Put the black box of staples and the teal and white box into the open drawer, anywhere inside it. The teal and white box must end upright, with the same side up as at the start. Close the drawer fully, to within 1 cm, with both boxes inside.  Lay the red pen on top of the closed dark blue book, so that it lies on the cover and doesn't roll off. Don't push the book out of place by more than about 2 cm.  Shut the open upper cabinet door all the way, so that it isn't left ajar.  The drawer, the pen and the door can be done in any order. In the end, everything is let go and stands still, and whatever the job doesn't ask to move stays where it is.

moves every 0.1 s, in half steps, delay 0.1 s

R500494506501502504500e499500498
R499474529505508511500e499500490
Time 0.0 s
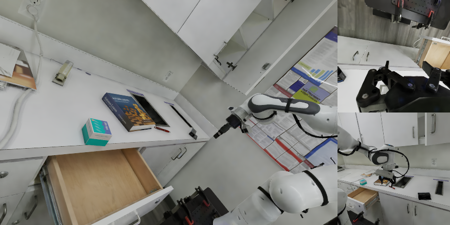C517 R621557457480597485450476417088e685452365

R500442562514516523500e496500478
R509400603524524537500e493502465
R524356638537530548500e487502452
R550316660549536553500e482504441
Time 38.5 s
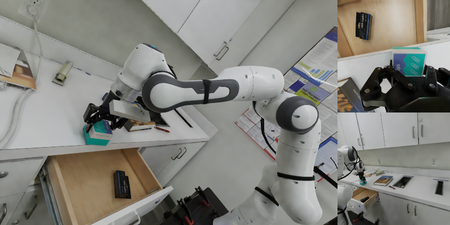C517 R489592380499600500419499441070e601479379

R530426480
R556438462
R577456449
R592478441497502495490
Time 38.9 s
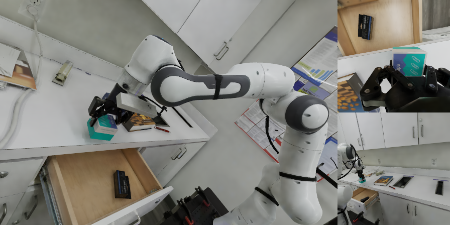C517 R492583377498600501420499440070e605474377

R597490435
R594498434
R590502435
R585516438
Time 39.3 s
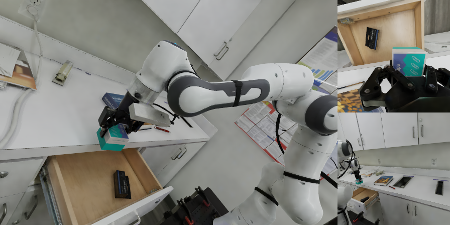C517 R505582368500600502420501440070e613467374

R580530442
R562552453
R546570463
R524582475
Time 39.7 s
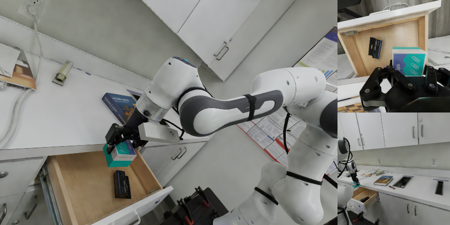C517 R515589362500600501420501440070e617464372

R510590483
R497598488
R490604492
R484606496
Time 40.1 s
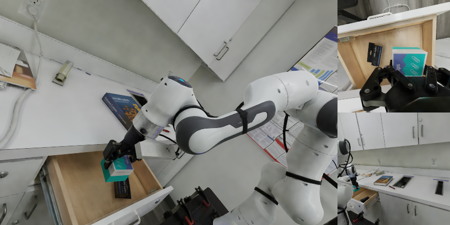C517 R518601360500600500419500441070e613467372

R482608496
R482606496
R481598497
R478576495
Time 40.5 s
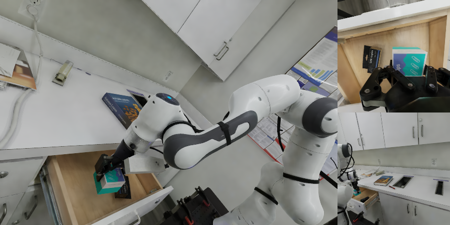C517 R519616360501600499419500441070e607472372

R474566496
R472554497
R472550497
R472546497
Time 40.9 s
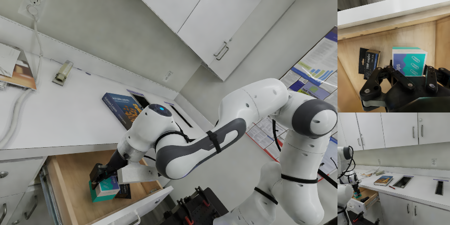C517 R520623360501600499419500441070e602477372

R472542497
R474534496
R475530498
R475530498
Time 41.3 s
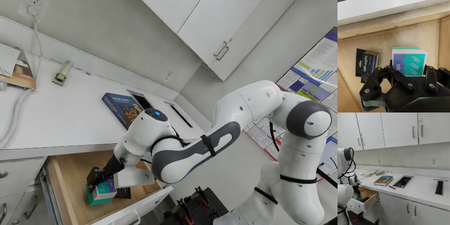C517 R519627360501600499419500441070e600479371

R475530498
R477532498
R476528496
R476522496
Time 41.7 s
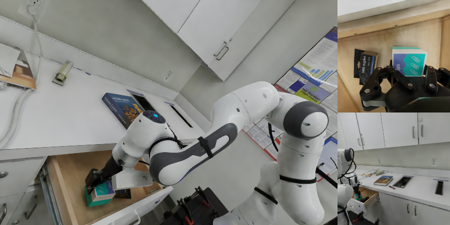C517 R519630360501600499419500441070e599481371

R476518496
R477514498
R477514498
R481514499
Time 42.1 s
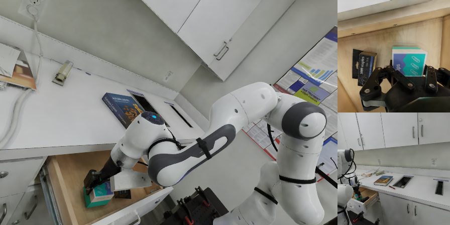C517 R518630360500600499419500441070e598482371

R487512499
R494506500
hold
hold
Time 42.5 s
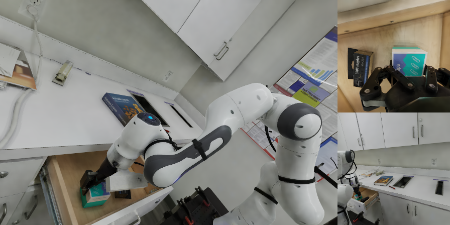C517 R516632360500600500419500441070e597484371

R502496499
R504496499
R504496499
R504496499
R504496499
R504496501
R504496501
R504496501
R504496501
R504496501
R504496501
R504496501
R504498501
R504498501
R504500501
hold
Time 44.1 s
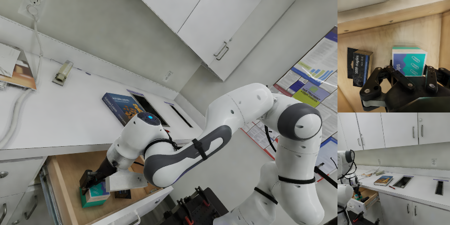C517 R516632360500600500419499441070e597484371

hold
hold
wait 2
R500500500500500500518
R500500500500500500519
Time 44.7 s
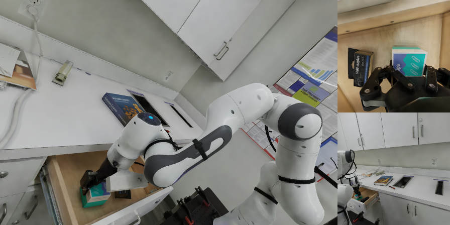C517 R516632360500600500419500441070e597484371

R500500500500500500518
R500500500500500500518
R500500500500500500509
hold
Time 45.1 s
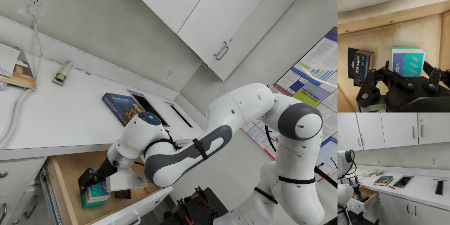C517 R516632360500600500419499441088e597483371

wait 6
R500482500
R500462500
R500432500
R504410499
R510396497
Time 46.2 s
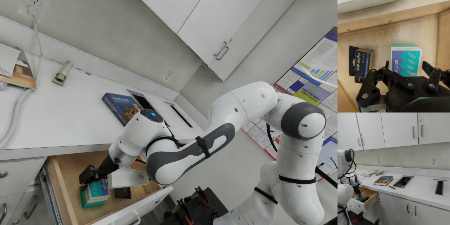C517 R515626360498600500419499441088e600480371

R514392496
R522394488
R528398480499498496500
R544412464499494498485
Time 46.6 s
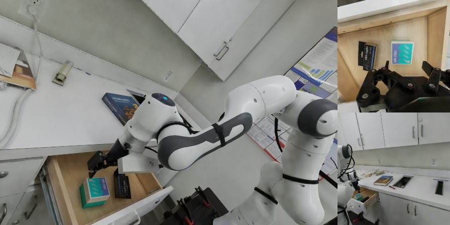C517 R515610361498600502419499441088e607472370

R557426450502492499485
R572450436502490501474
R583468431505490503485
R585482430508488506472
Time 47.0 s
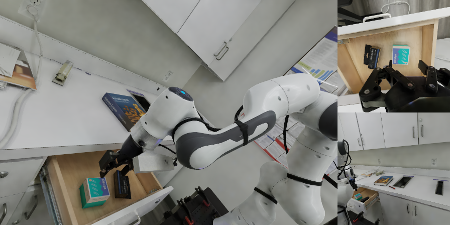C517 R522602353497600503422499438064e616465368

R581490431511488510480
R578494434509488512475
R574494435509488512485
R573494439509486512472
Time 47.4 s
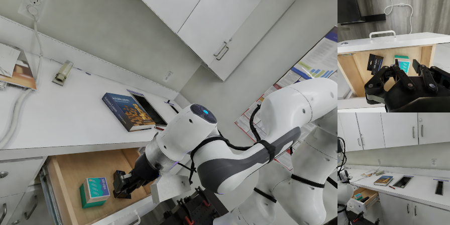C517 R534601342493599508426500433036e623460364

R569492440509486512480
R566506443509488512476
R562518444509488512487
R545544459509492512485
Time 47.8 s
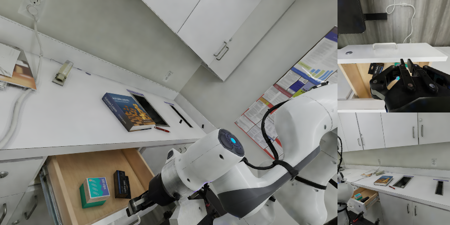C517 R545602333487598513430501428007e628458360

R530566472507494513493
R509584485507496511500
R492600494504498509500
R473588507503500505500
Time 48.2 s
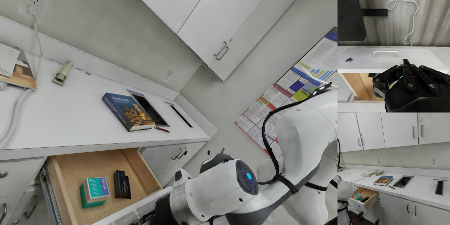C517 R551611331481597518432500427000e626460357

R455572516
R442544517
R440526516
R447516510
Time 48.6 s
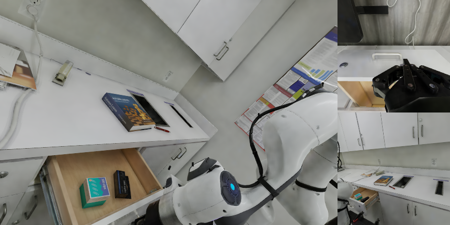C517 R548618335481596519430501428000e620464354

R453512508499494504500
R449512518501494504500
R441512526501494504500
R426514540504494507500
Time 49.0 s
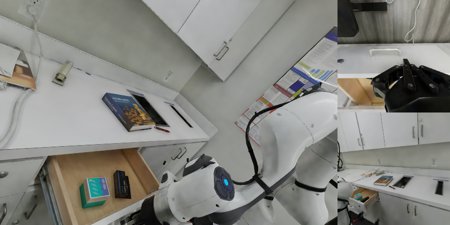C517 R544618337480596520430500429000e618465354

R411514554507492511500
R394512569509492512500
R386512578512496513500
R385512580514496515500
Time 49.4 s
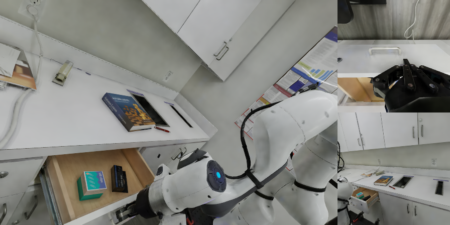C517 R536618344476595522431499427000e615467354

R386512578514496515500
R389510575514498515500
R391510572514498515500
R391510572514498515500
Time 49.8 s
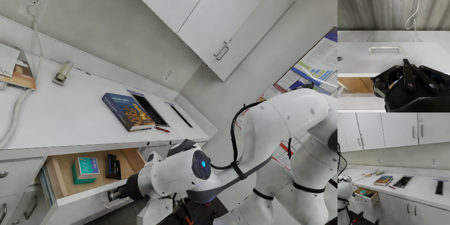C517 R525618355471592527431499427000e611471354

R391510572514496515500
R389510573514496515500
R390510570514496515500
R409510555512498513500
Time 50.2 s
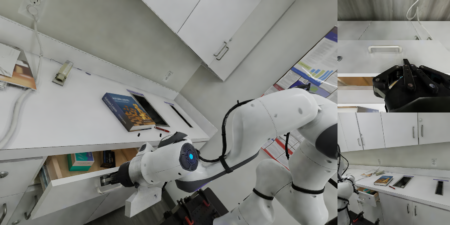C517 R515618364466588532431500427000e607475353

R416510549511496512500
R424510541509496510500
R429510535508496508500
R437510527506496509500
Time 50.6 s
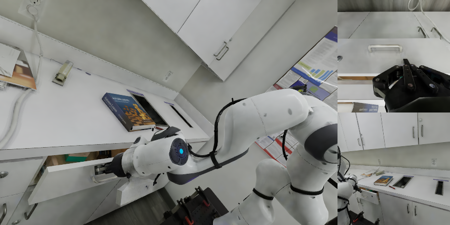C517 R508618371463586535431500428000e604478352

R442510524506496507500
R445510521503496505500
R450510515503494505500
R452510515503494503500
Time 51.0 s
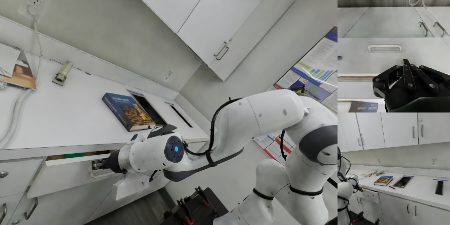C517 R504618373462585537431500428000e603480352

R453510517503494503500
R455510516501494504500
R453510519501494502500
R452510521501494502500
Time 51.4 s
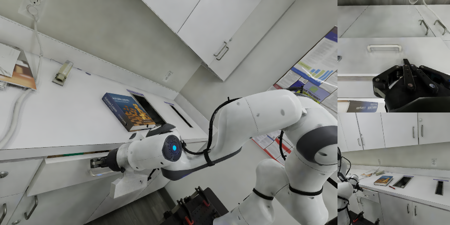C517 R503618375461584537430499428000e602481352

R453510519502494501500
R458510515502494501500
R463510510502494499500
R467510507502494499500
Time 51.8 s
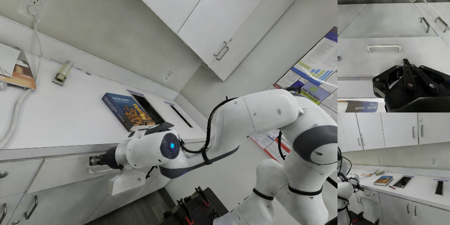C517 R501618376461584537430499428000e601482352

R469510506502492499500
R469510506502492499500
R470508506
R474508503
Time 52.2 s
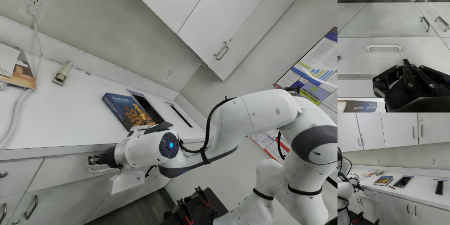C517 R500619376460584537431500427000e600483353

R476506504
R479502508
R480500509
R482498511
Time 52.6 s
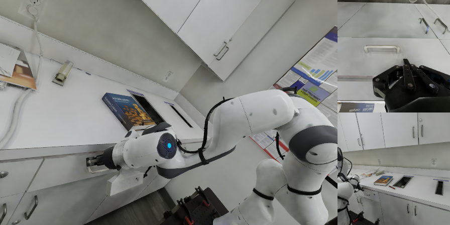C517 R499620375460584536433500426000e600483353

R483496513
R483496513
R483496513
R496484501
R510474489
R528458474
R548442456
R568424451499502498500
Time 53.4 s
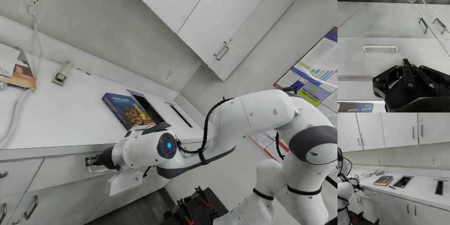C517 R498618374459584535434499425000e601482353

R591416453498502494500
R599408476495502489500
R602404496492500484500
R599402513489498480500
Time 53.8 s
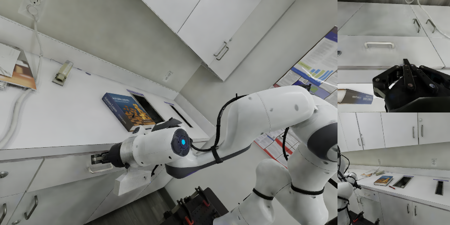C517 R502606369459585534434498425000e608474355

R597402522486496477500
R596404526486494477500
R595408525485492475500
R597412522485490475500
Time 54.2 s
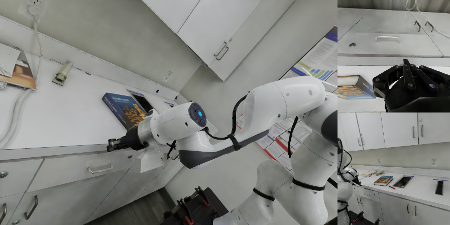C517 R507592376465590527435498424000e618464364

R597418522487488474500
R598426528487484474500
R599434532490480476500
R599448540490476476514
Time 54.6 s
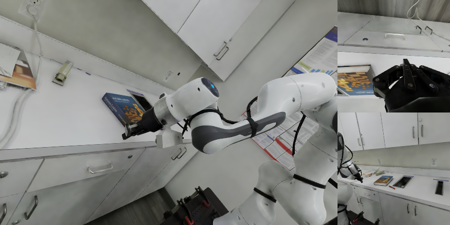C517 R512579384471594520440499420000e628457371

R601460546492472477500
R598474551492470477500
R597484553494466479495
R593496554495464481500
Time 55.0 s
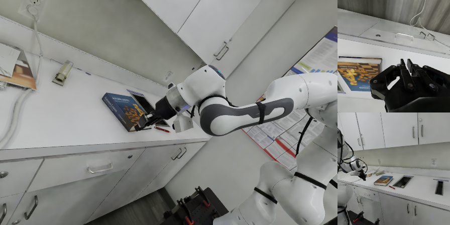C517 R519573396476596514451501413013e636454375

R591504555495464483500
R589510557495464483506
R588512558495464483506
R585512556495462483508
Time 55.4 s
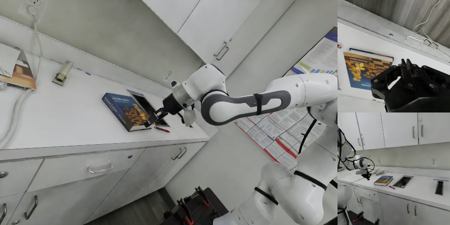C517 R526572410480597510468503405014e639453377

R583512555496462485500
R580512553496462485507
R578512552494462485500
R573510551493462483506
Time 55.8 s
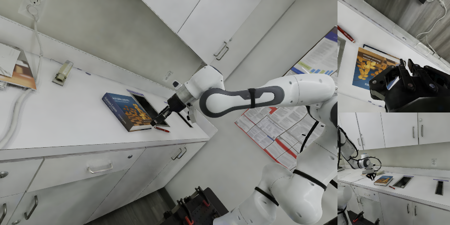C517 R533573424483598508486505401022e640453380

R570508552494464485500
R564508554494464485506
R559510553494464485500
R556512556493462483507
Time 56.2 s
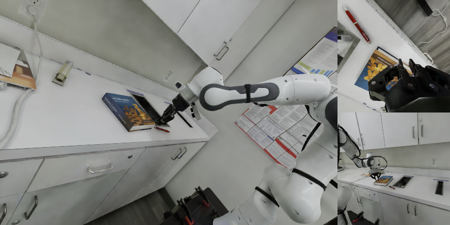C517 R541573437487599506504506400029e641453383

R552516557493462483500
R548518558493462483506
R546518558492464486500
R546518558492464486506
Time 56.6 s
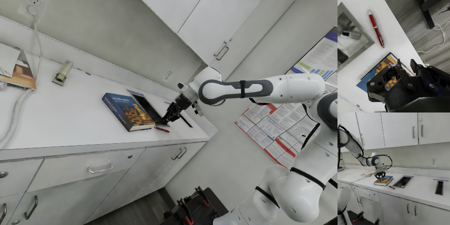C517 R548573451491600504523506403035e639454386

R546518558492464486500
R544520559492466486506
R541524555492470486500
R529522532493478489500
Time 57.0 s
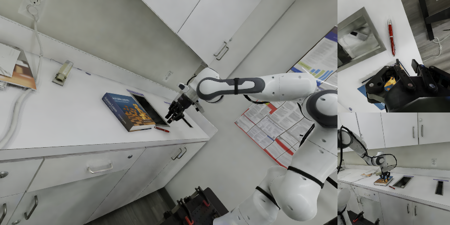C517 R554575464495600503540504408041e636456390

R525526523493484489500
R521528511492490492500
R521528509492492492500
R520526507492494494500
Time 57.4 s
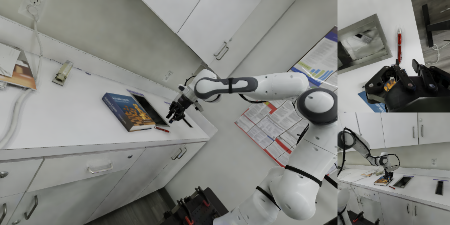C517 R557577472498600503546504411041e633458394

R515518496492496494500
R514516490493498496500
R510516485493498496500
R512516484493498496500
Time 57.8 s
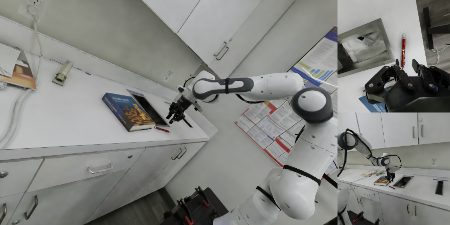C517 R558579476498600503548503412041e631460396

R513518486493500496500
R513518486493500496500
R511518487493500496500
R510516485493500496500
